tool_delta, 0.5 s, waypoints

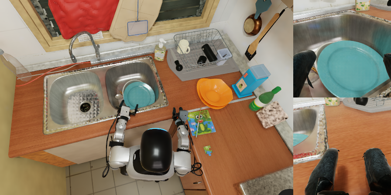R 206 974 441, -10 15 98, 99 12 8, 31. L -86 968 471, 25 8 96, 96 7 -26, 78. Camera 1010, 2 88 47, 100 -2 0

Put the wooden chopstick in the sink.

R517604429466476507499
